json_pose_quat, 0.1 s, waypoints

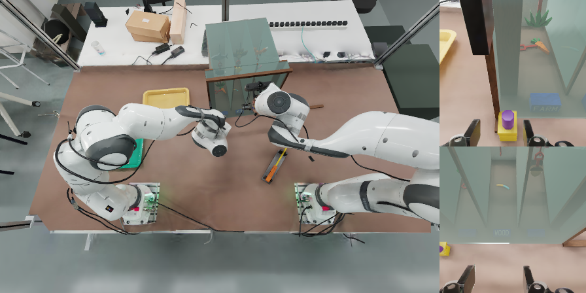R 434 -133 299, 50 6 -87, 12 -99 0, 52. L 450 70 105, 76 10 -64, 13 -99 1, 47. Camera -33 28 1051, 32 1 -95, -1 -100 -2
{"right": {"position": [0.434, -0.133, 0.299], "rotation": [0.015, -0.964, -0.060, -0.259], "gripper": 0.052}, "left": {"position": [0.450, 0.070, 0.105], "rotation": [0.026, -0.903, -0.062, -0.424], "gripper": 0.047}}

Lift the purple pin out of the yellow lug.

{"right": {"position": [0.433, -0.133, 0.299], "rotation": [0.013, -0.964, -0.060, -0.260], "gripper": 0.051}, "left": {"position": [0.469, 0.068, 0.076], "rotation": [0.027, -0.905, -0.061, -0.421]}}
